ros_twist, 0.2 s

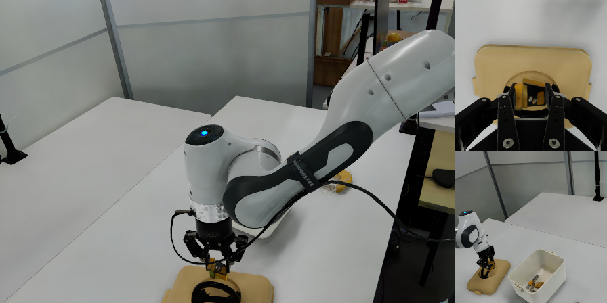R 516 268 99, 1 2 -100, -92 -38 -2, 43. Camera 138 710 787, 49 -67 -55, -83 -55 -7

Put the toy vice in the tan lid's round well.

twist: {linear: {x: -0.006, y: 0.010, z: -0.027}, angular: {x: 0.00, y: 0.00, z: -0.03}}
gripper: {position: 0.003}
